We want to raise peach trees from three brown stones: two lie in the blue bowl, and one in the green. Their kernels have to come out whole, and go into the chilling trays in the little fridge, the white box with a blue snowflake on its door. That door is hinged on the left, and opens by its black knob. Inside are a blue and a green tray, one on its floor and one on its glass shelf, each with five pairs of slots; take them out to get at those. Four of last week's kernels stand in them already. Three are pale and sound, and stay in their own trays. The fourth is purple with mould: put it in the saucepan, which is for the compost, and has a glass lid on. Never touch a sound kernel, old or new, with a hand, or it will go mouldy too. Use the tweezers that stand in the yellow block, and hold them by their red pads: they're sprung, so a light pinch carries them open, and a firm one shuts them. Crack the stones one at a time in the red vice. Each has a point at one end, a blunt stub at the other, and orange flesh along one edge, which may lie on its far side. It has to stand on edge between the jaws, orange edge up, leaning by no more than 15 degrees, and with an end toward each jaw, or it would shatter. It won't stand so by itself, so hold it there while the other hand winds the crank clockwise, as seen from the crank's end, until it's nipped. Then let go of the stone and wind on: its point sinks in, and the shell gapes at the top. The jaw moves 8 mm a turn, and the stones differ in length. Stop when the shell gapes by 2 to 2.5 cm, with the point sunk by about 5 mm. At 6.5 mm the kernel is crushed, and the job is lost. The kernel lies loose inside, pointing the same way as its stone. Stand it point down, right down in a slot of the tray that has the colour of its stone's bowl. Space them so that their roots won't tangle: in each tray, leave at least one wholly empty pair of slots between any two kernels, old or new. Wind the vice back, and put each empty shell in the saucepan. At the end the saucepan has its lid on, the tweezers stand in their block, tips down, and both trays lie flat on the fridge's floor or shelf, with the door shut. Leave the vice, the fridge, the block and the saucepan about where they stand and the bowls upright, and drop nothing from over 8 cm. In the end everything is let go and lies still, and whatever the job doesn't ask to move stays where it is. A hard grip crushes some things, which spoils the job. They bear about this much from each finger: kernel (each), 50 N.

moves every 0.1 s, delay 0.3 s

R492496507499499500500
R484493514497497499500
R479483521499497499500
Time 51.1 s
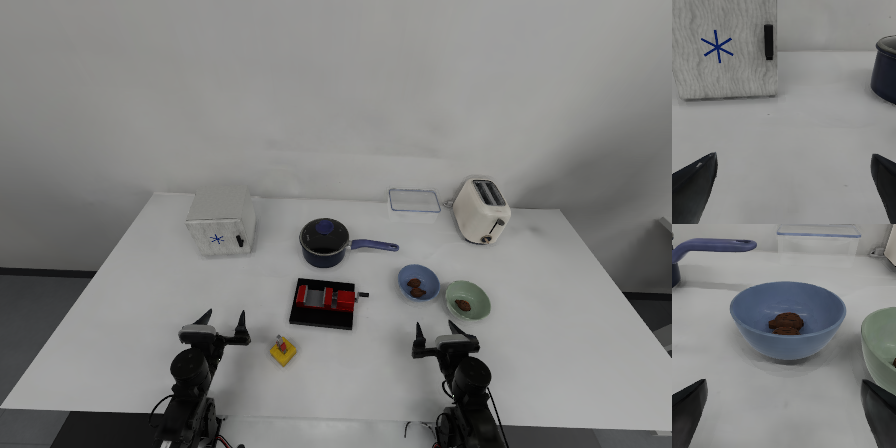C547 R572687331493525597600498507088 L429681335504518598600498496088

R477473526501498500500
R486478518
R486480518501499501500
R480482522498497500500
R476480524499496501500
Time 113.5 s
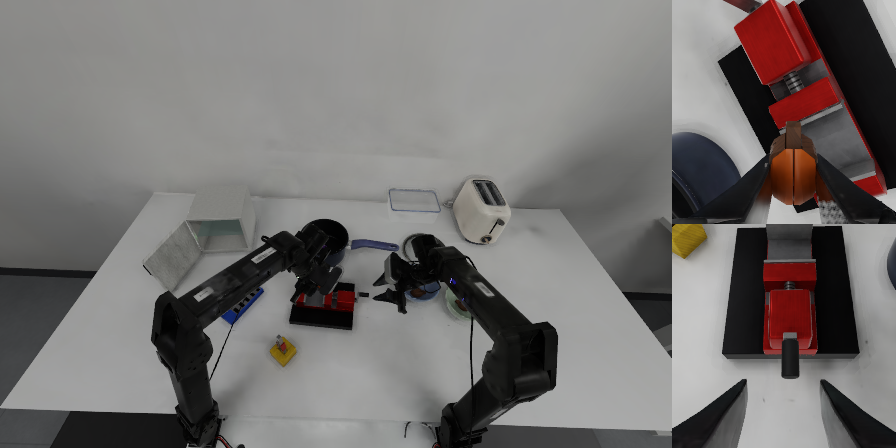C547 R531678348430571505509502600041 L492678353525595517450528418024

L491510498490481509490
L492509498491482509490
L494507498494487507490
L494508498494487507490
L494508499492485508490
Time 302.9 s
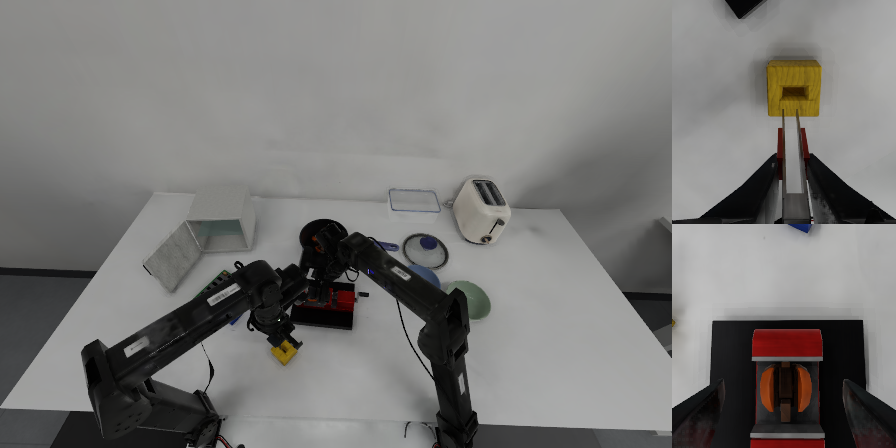C547 R486681353451587503510502600068 L466673313498600499576501435017

hold
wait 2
R500512500
R500524500
R500526500
R499521502
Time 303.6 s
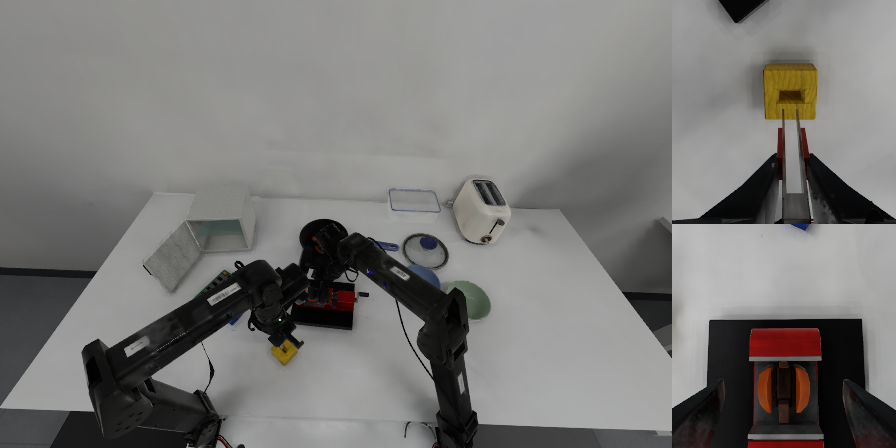C547 R485683353452588503510502599068 L467673314499600499576500435017

R499515503
R500512503
R500506502
R500502502
hold
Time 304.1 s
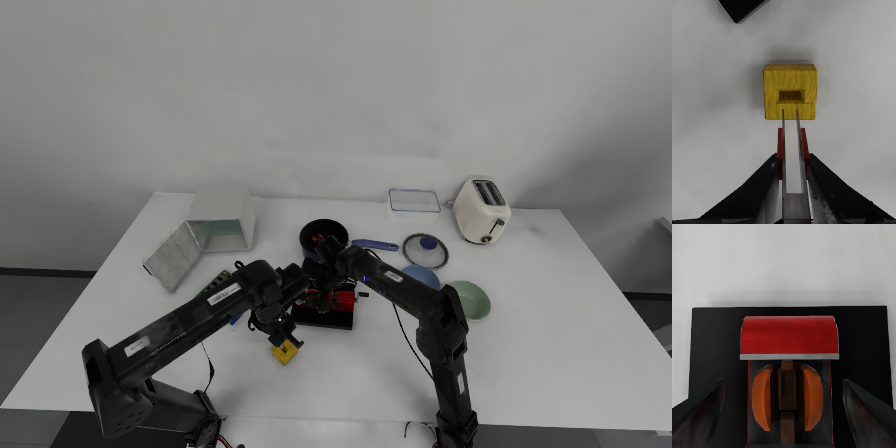C547 R485694352452588503510502599068 L467673314499600499576500435017

hold
R501500501500500500467
R501500501500500500467
R501500501500500500480
R501500500500500500495
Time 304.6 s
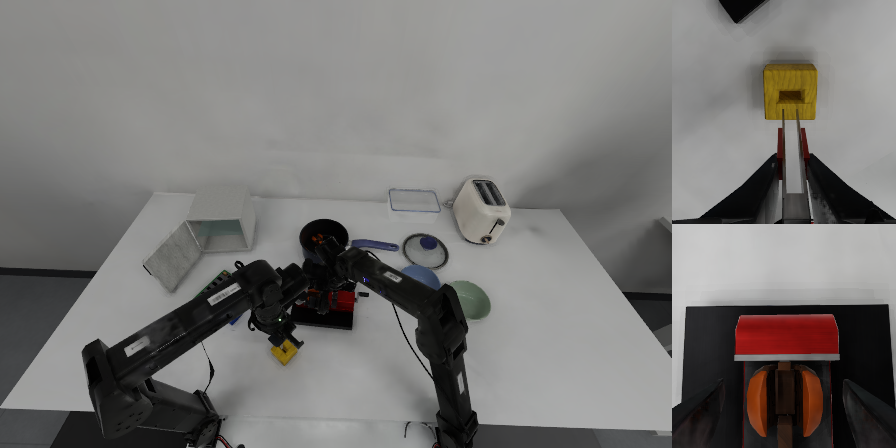C547 R485694352452588504510502599055 L467673314499600499576500435017

R501500500500500500495
R501500500500500500495
R500500500500500500505
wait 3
R500486500
R500472500
R500466507501503502500
R502468512501506503500
R504474524502513505500
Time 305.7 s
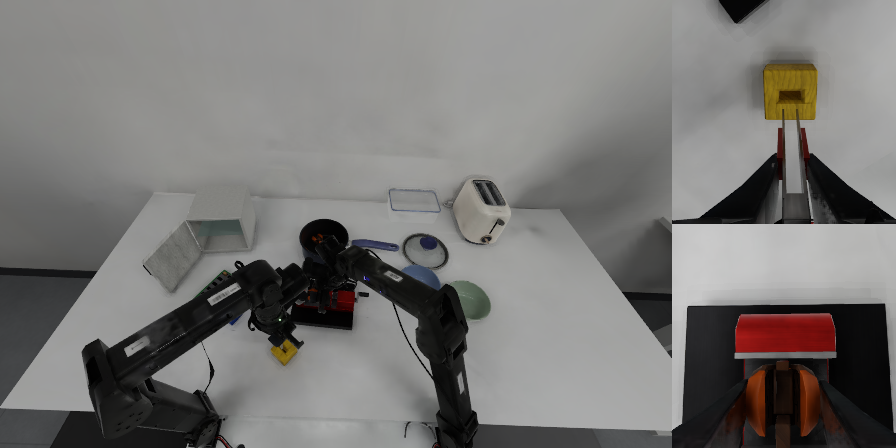C547 R485690353452588504510501599040 L467673314499600499576500435017

R504479532504517506500
R502487523503512505500
R500485525504512506500
R500482530504515507500
R500485525504512506500
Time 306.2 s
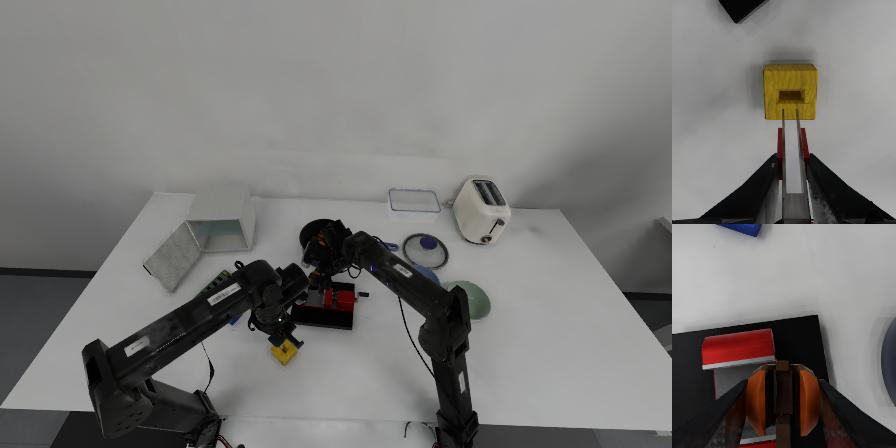C547 R487681363449585515527499596040 L467673314499600499576500435017

R500489527504513506500
R500490532504516507500
R502489541505520508500 L502511502
R503489543506521509500 L504523505
R502492542506520509500 L503523504
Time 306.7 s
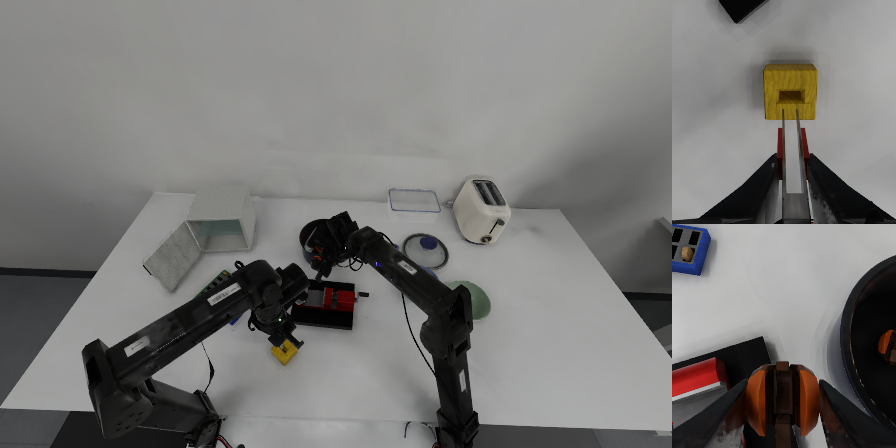C547 R488676375447579531546497589040 L467673314499600499576500435017

R502494542506520509500 L502517503
R501495528504513506500 L501508501
R501495526504511506500 L500507501
R500495526504512506500 L500508500
R501496528504513506500 L499509500
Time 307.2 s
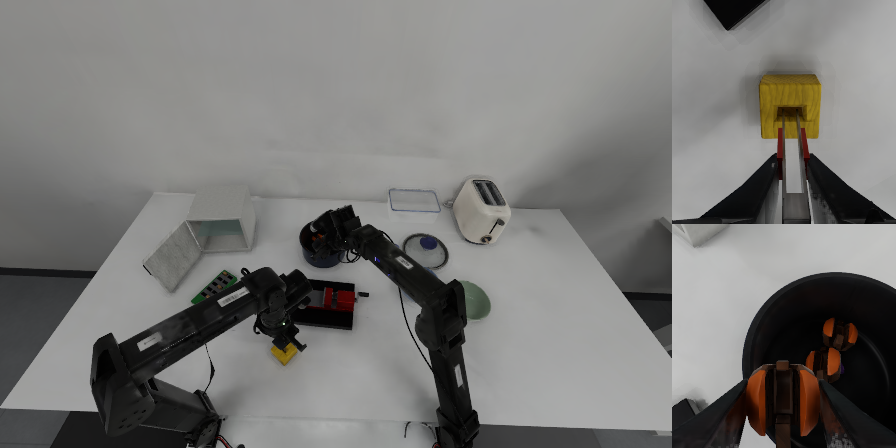C547 R491676392451571551570496571040 L468681315499600499576500435017

R501496518503508504500 L499505500
R500495515503507504500 L499504500
R500495515503507504500 L499505500
R500497516503507504500 L499505500
R500497514502506503500 L500504500
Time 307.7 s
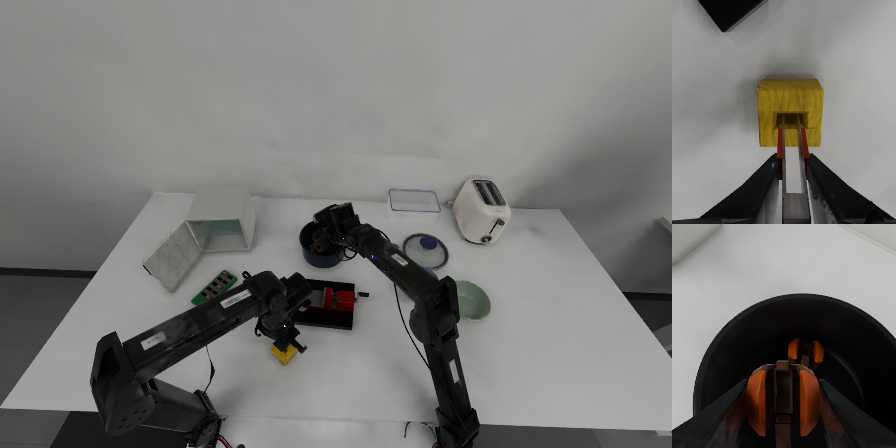C547 R491675401455566560579498561040 L468684315499600499576500435017

R500496512502505503500 L500503500
R500496510502505502500 L499503500
R500497511503505502500 L499503500
R500497511503505503500 L499503499
R499496509502504503500 L499503499
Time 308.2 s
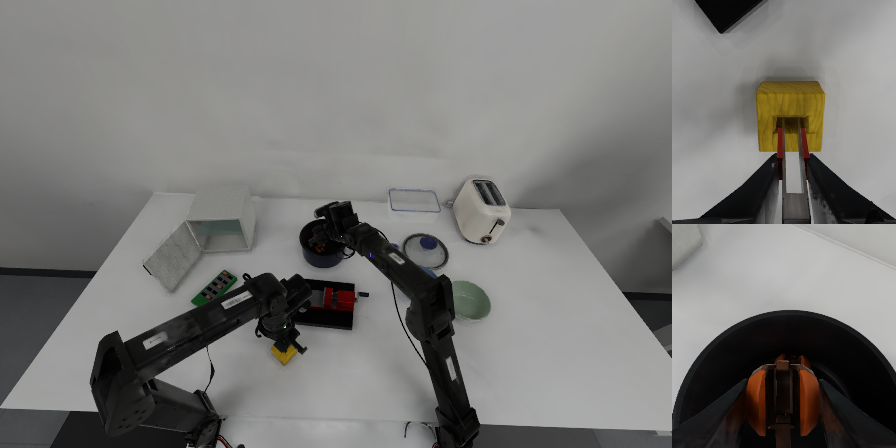C547 R492676406458564565584500555040 L468685315499600499576500435017

R500496506502502502500 L499502500
R500496504
R499497503
R499496502
R499496502
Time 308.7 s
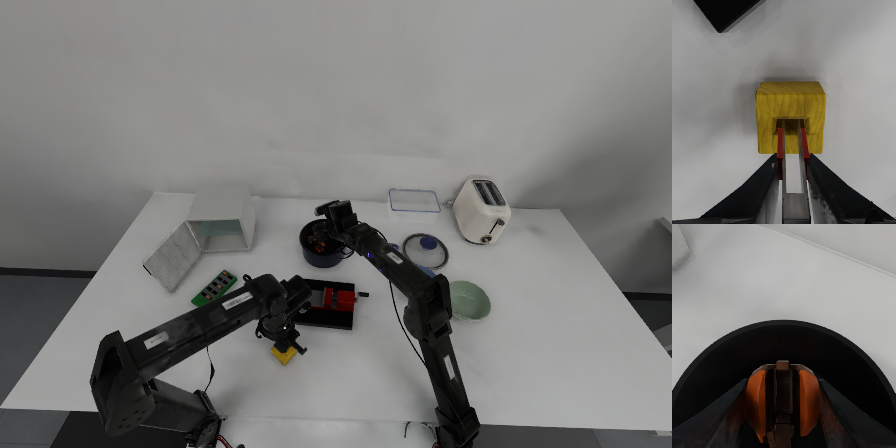C547 R492676408459562567586500552040 L468686315499600499576500435017

R499497502
R499497501
R499498500
hold
hold
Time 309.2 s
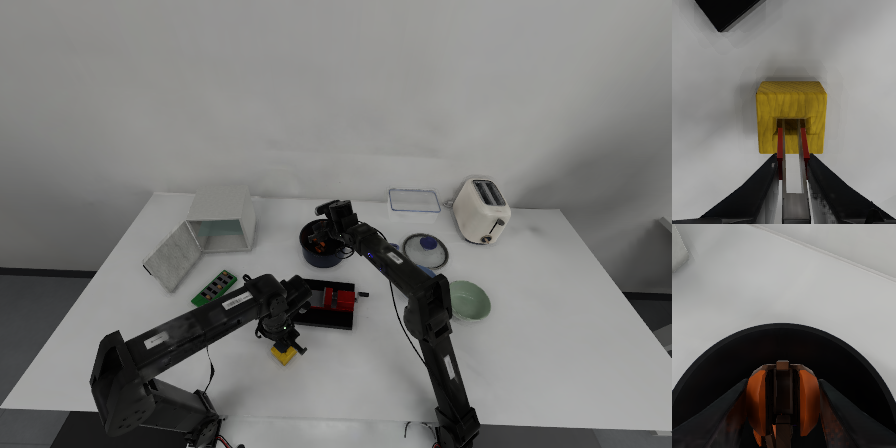C547 R492675409459561568586500551040 L468686315499600499576500435017

hold
R497514505496500498500
R493528510493500496500
R495529505493500495500
R497533502492500495500
R496531506492500495500
R498532504494500496500
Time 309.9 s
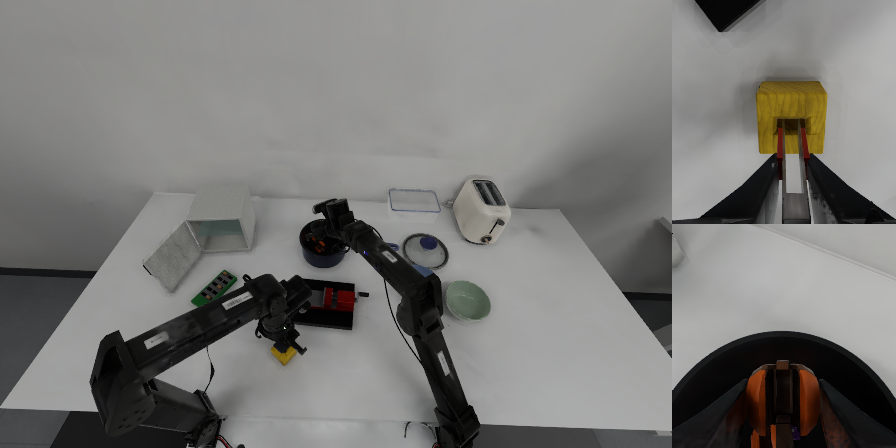C547 R490682412461566565586500551040 L468686315499600499576500435017

R501533497495500497500
R501516498
R500502501
R501501498499500499516 L500500500500500500528
R501501498498500499516 L500500500500500500528
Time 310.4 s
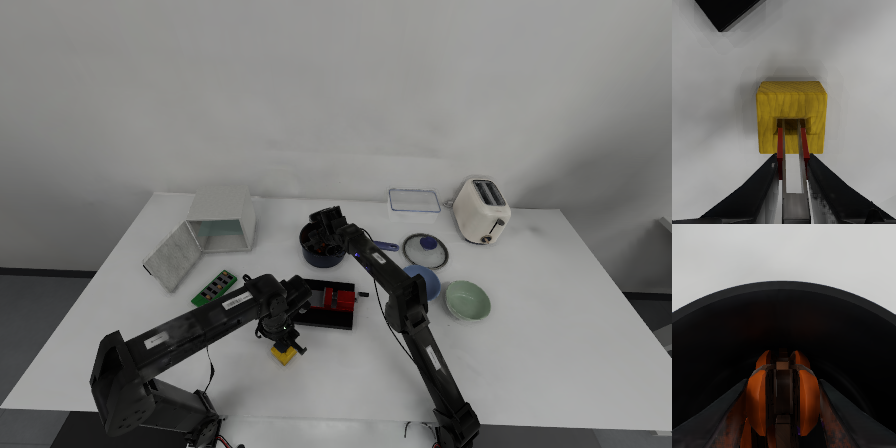C547 R489694414464571561586500551040 L468686315499600499576500435017

R501501498499499500510 L500500500500500500515
R500503498
hold
R500496501
R500497501
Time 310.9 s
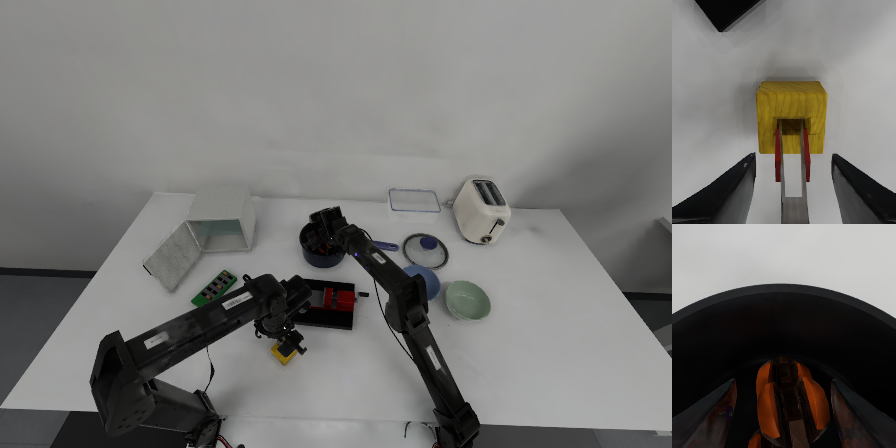C547 R489695413465572560586500551054 L468686315499600499576500435044

hold
hold
R504482496503500502500 L500484500
R506462491507500504500 L500469500
R505448492510500506500 L500464499
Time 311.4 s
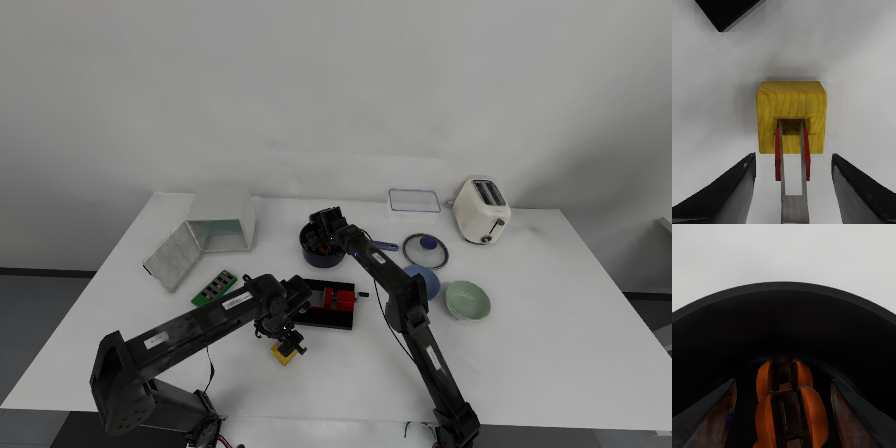C547 R489694413464571560586500551054 L468686315499600499576500435044

R503448494511500507500 L498467497
R514473494506502504534 L491484494502499499533
R524492494502504501534 L484499491506499496533
R534498497500507500520 L480506491508499494519
R538496499500508500500 L480507495511499493500
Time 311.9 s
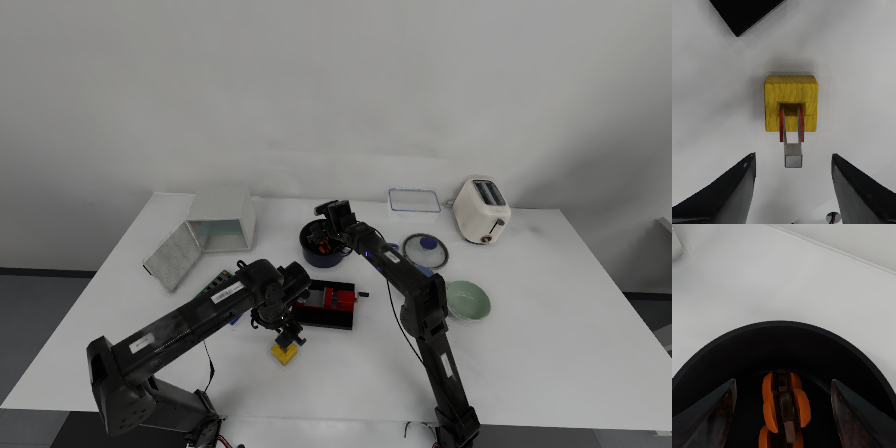C547 R493676409460562568586500551068 L467673315501600501576500435057

R539493500501508501500 L481507497511499493500
R525494500501505501500 L488504500508499495500
R525496500500506501500 L489505504508499495500
R531497498500506500500 L485507506510499494500
R538495497500508500500 L482507506511499492500
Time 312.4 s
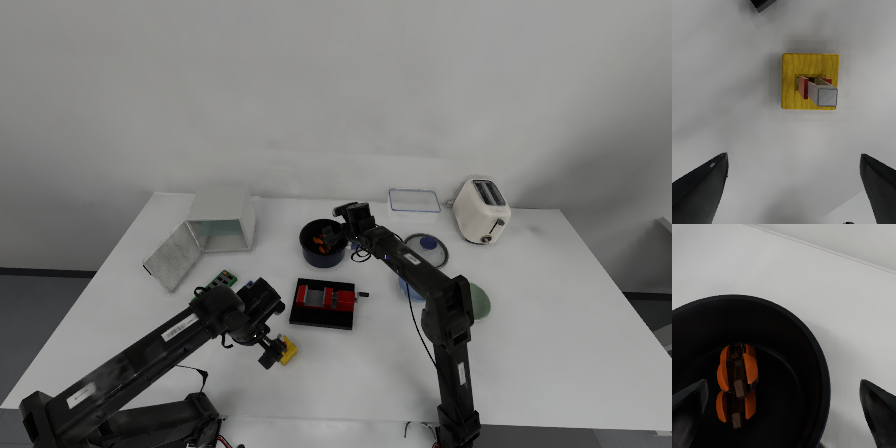C547 R510675407467562571591500542087 L458676311511598514577500437076

R528495500501506501500 L490504505508501494500
R525496500500506501500 L492504508508501495500
R530497498500506500500 L489506513509500493500
R538496497500507500500 L485507515511500493500
R527496499500505500500 L492503511508502495500
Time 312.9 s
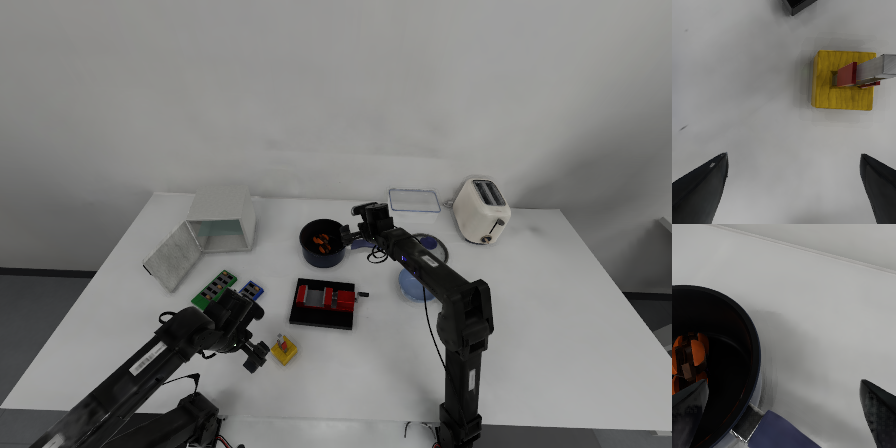C547 R523674406473563573594500534087 L450680313519594527579502439076

R525496498500505500500 L493502510508502495500
R531497496499506500500 L491504512509501493500
R538496496500507500500 L488505513510501493500
R528497498500506500500 L494502510508503495500
R525498498500505500500 L494501511508503495500
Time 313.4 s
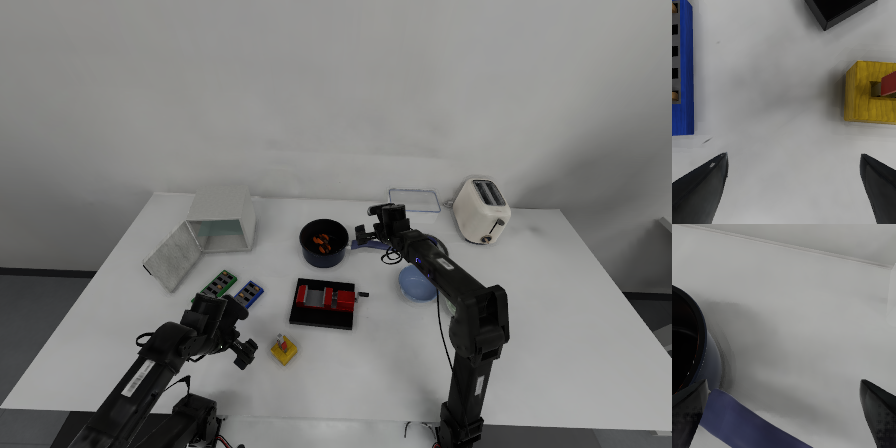C547 R537672404480564574597500526087 L443684318526588539581501442076

R530497497499506500500 L490503513509501494500
R539496497499507500500 L487505514511501493500
R527498497500505500500 L493501510509502495500
R525502496499504500500 L493501511509502495500
R529503496499505500500 L488503514511501494500
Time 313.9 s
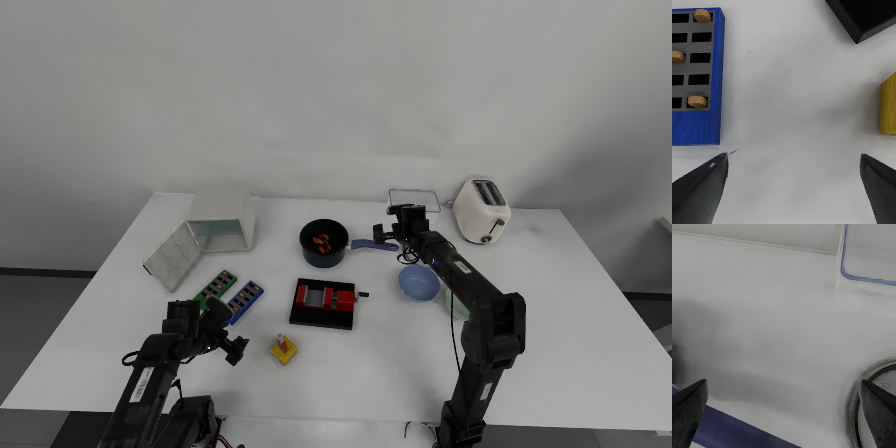C547 R554670403488564576599500515087 L437687322533581549583501443076

R538502496500507500500 L484506515512501493500
R526501497500505500500 L491501512510502495500
R523506498500505500500 L491501512510502495500
R526512498500505500500 L487503514512502493500
R532514498500507499500 L485505515512501493500
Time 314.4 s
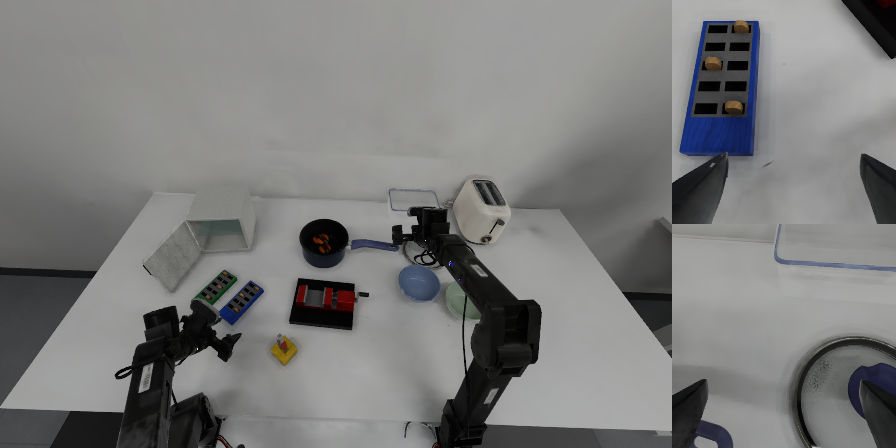C547 R568672401496566575600501505087 L430690327539571559583500445076

R523508499501505499500 L491501512510502496500
R517507499501504499500 L492499510509501497500
R516508499501504500500 L492500509508501496500
R516509499501504500500 L492501508507501496500
R513507500501503500500 L494500507507501497500
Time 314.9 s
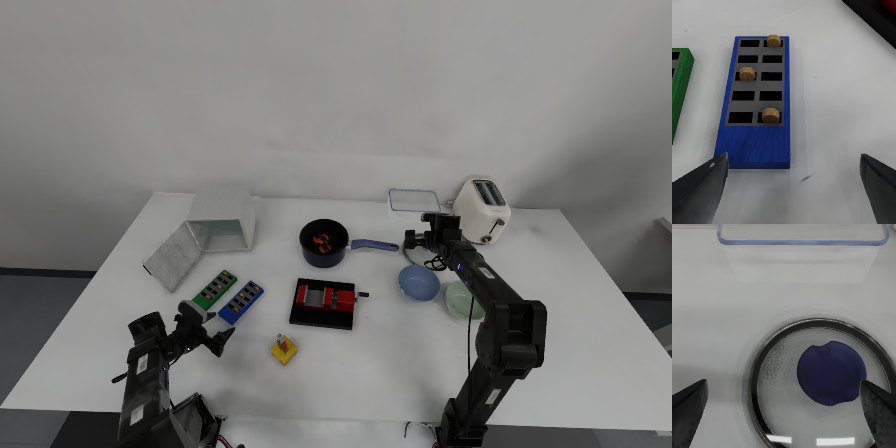C547 R579678400501566575600500498087 L424693332544560567584500445076

R510506500 L496499506506501497500
R508506500500502500500 L497499505505501497500
R507507500 L498499504504501498500
R506507500500502500500 L498499504504501498500
R507507500 L498499504504500498500
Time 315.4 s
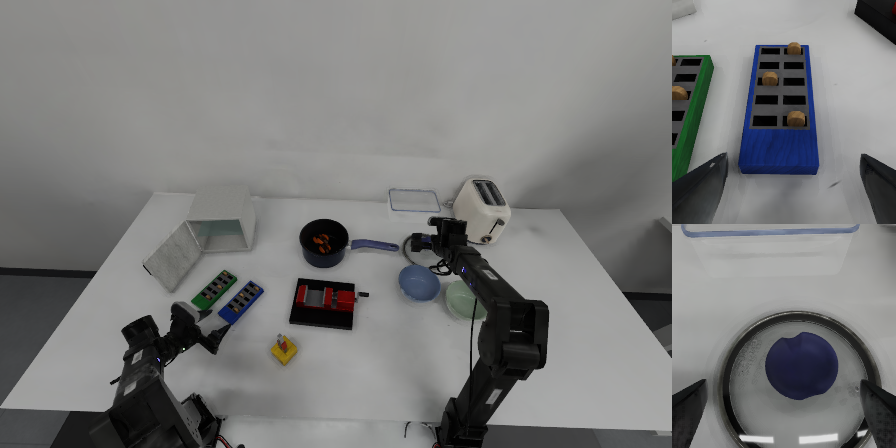C547 R585681399505566575600500494087 L421695335547552571584500446076

R507506500 L498499504504500497500
R505504500500502500500 L499498503503500497500
R502503500 L500497502
R500502500 L502497501
R499502500 L502498500
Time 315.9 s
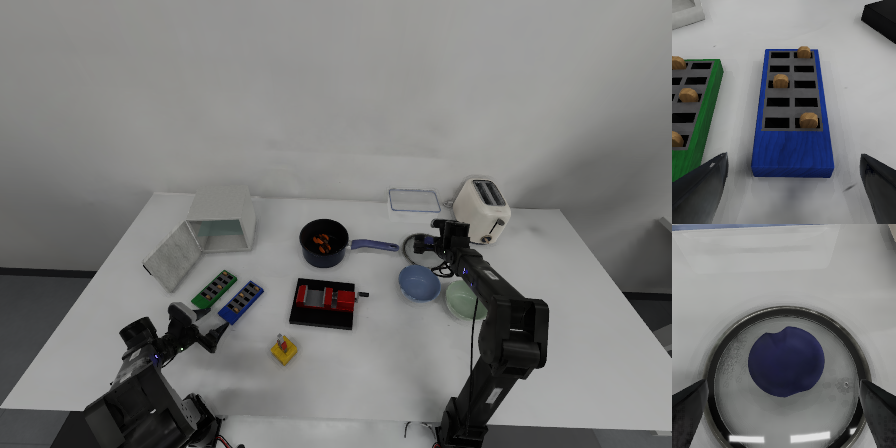C547 R588683399506566575600500492087 L419695337547549573584500446076

R499502500 L502498500
R499503500 L502498500
L501499500
hold
hold
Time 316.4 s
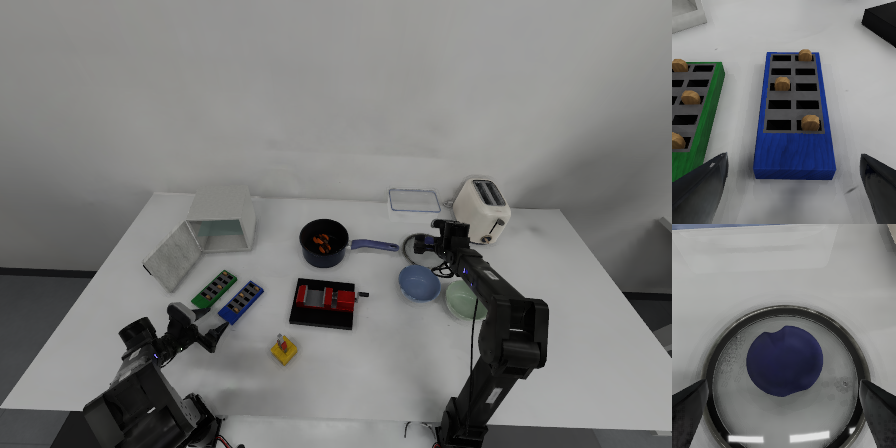C547 R588683399506566575600500491087 L419695337548548574584500446076

hold
R501513506
R503526512
R503529517
R503521521
R503510520
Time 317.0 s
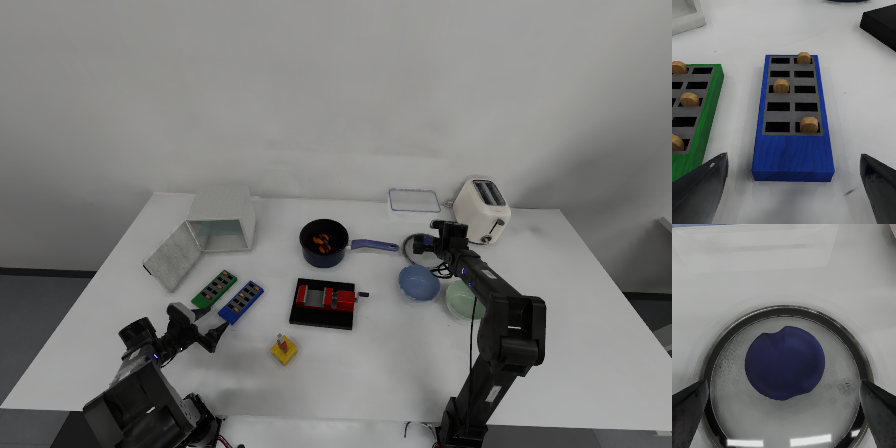C547 R588688401507567574600500491087 L419695337548547574584499446076

R503505515
R502502508
R502499504
R501497502
R501498502
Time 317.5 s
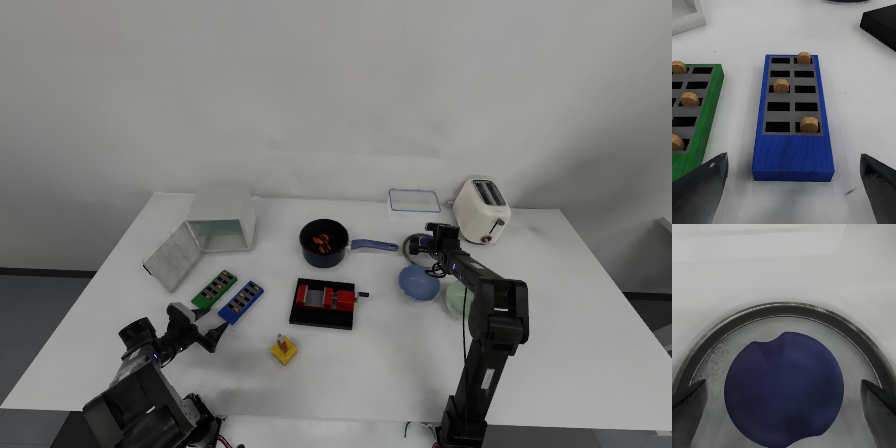C547 R588696407507567574600500491087 L419695337548547574584499446076

R501498502501500500460
R501498501501500500460
R501499501500500500460
R501499501500500500471
R501499500500500500471
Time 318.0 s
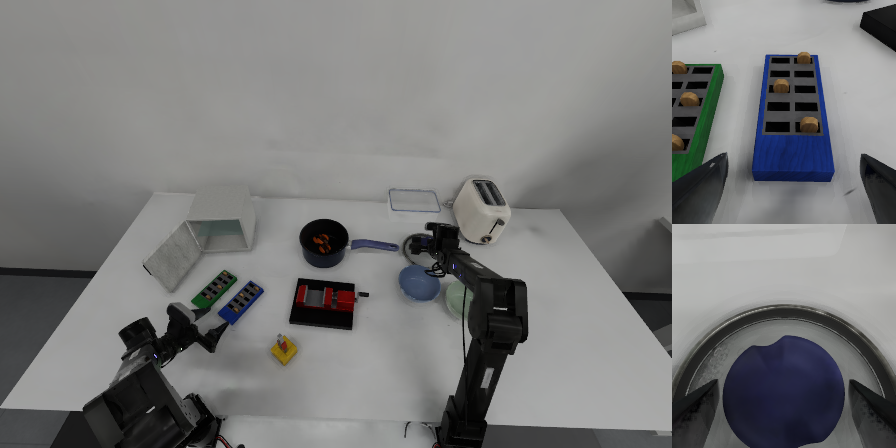C547 R589696408507566575600500491060 L419695337548547574584499446076

R501499500500500500471
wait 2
L502512503
L505524505
R500485500 L505520510
R500470500 L502511513
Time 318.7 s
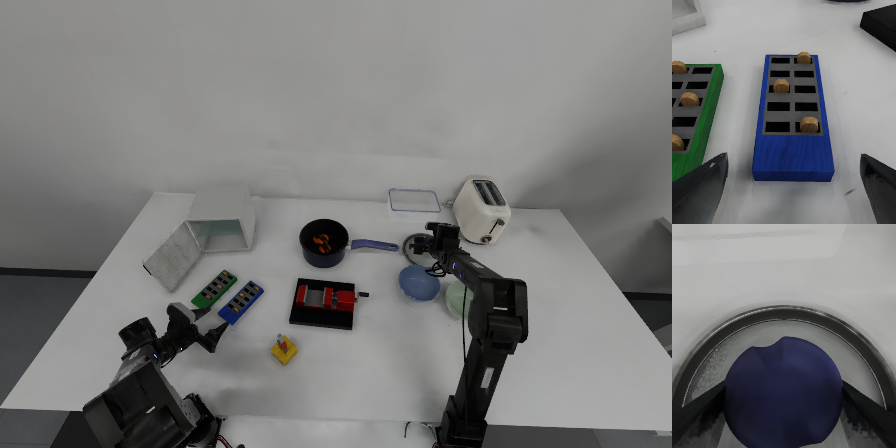C547 R589696408507566574600500491060 L420696337548547574584499446076

R499458501 L502507514
R499463504504500500490 L500506509
R499463503504500500490 L499504508
R499463501 L501504508
R499454502 L502505509
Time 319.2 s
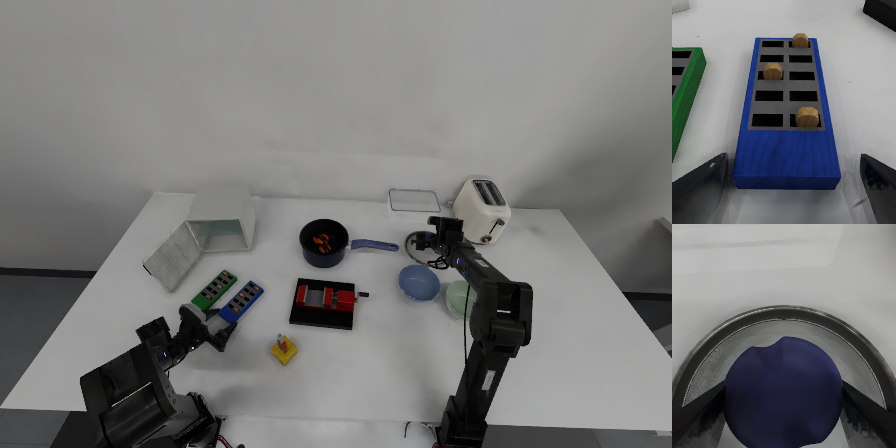C547 R589686408507568573600500490060 L423703341550547573583499445076

R499463503504500500490 L500503507
R498466502 L498501504
R498464501 L497501502
R498458503 L498501501
R498472502 L498501501
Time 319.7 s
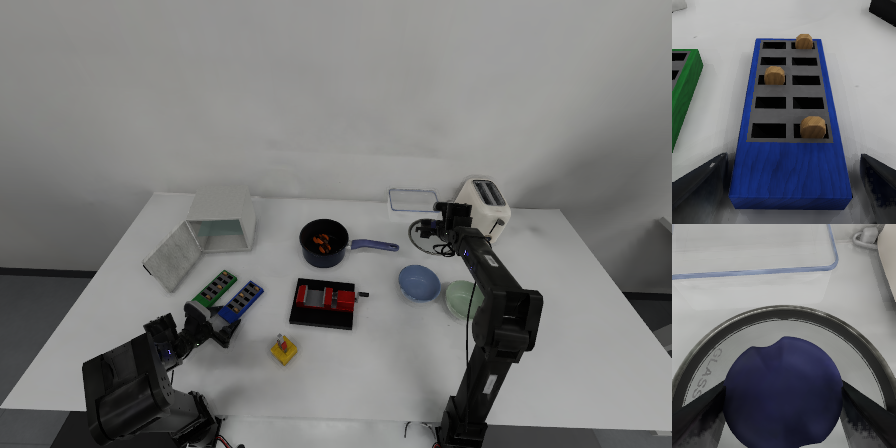C547 R589674408507568573600500490060 L424704343549547574584499445076

R498488501 L498501501
R488496500501498500490 L498500501500500501472
R479493502502496500490 L499500500500500501472
R469493502503494500490 L500500500500501501484
R461494501503493500490 L500500500500500501490
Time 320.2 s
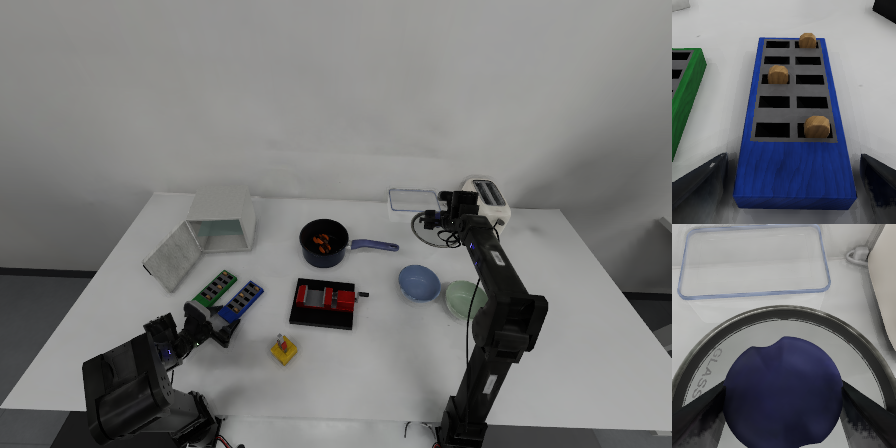C547 R589664408507568573600500491060 L424705343548547574584499446064

R458493501503492500490 L500500500500500500490
R474490503504495500490 L499500500500500500490
R474490503505495500490 L500497500
R472491502505496500490 L501493500
R462492502504494500490 L500490500
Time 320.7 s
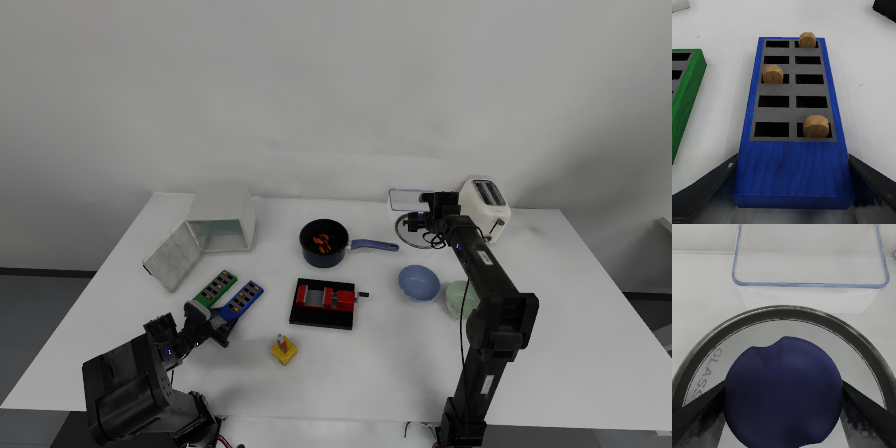C547 R572666407498569572600501503060 L424705343548547574584500445058

R470490502504494501490 L500492501
R473491503504495501490 L501488501
R471493503504495500490 L501481502
R462493503504494500490 L500476503
R471492503504495501490 L501485501
